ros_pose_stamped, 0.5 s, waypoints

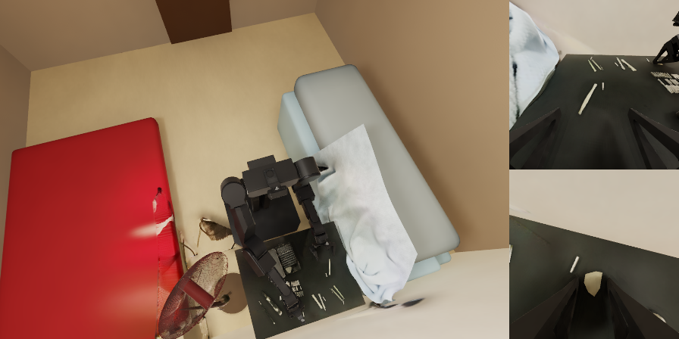R 669 -41 9, 53 14 -83, 22 -97 -3, 42. L 440 224 53, 93 -1 -37, -1 -100 -1, 99. Camera 384 -202 1591, -37 11 -92, 30 96 0
right_pose: {position: {x: 0.6693, y: -0.0412, z: 0.0092}, orientation: {x: -0.952, y: -0.104, z: -0.285, w: 0.045}}
right_gripper: {position: 0.0423}
left_pose: {position: {x: 0.4404, y: 0.2237, z: 0.0525}, orientation: {x: -0.827, y: 0.008, z: -0.562, w: 0.000}}
left_gripper: {position: 0.0990}

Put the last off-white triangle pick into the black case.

right_pose: {position: {x: 0.6682, y: -0.0417, z: 0.0035}, orientation: {x: -0.953, y: -0.105, z: -0.281, w: 0.046}}
right_gripper: {position: 0.0323}
